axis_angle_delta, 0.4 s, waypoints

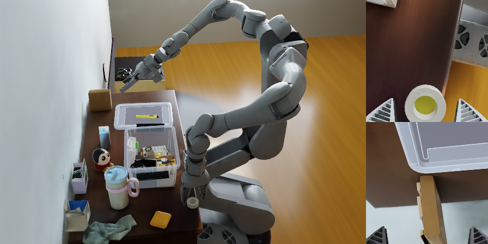R 661 -390 147, 76 -11 -65, 15 99 1, 88. L 386 361 27, 2 -9 -100, -98 -21 0, 69. Camera 553 1570 1242, -9 -82 -56, -99 10 0

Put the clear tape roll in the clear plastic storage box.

right rotation: 0.31 0.95 0.08 0.1; gripper: 9.0
left position: 0.0 -0.2 -1.0; rotation: -0.78 -0.11 -0.61 0.3; gripper: 6.4
